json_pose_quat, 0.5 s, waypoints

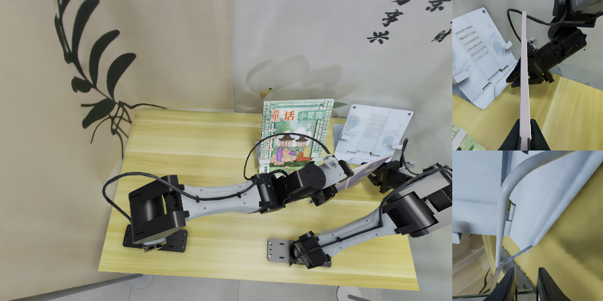R 299 -458 47, 58 56 -58, -60 -18 -78, 17. L 191 -278 217, 38 -86 -34, -89 -44 10, 5. Camera -34 13 863, 39 2 -92, 9 -100 2
{"right": {"position": [0.299, -0.458, 0.047], "rotation": [0.441, -0.760, 0.463, -0.115], "gripper": 0.017}, "left": {"position": [0.191, -0.278, 0.217], "rotation": [0.340, 0.708, -0.408, 0.465], "gripper": 0.005}}

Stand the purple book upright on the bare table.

{"right": {"position": [0.300, -0.455, 0.046], "rotation": [0.463, -0.746, 0.461, -0.124], "gripper": 0.018}, "left": {"position": [0.195, -0.281, 0.204], "rotation": [0.321, 0.713, -0.409, 0.471], "gripper": 0.000}}
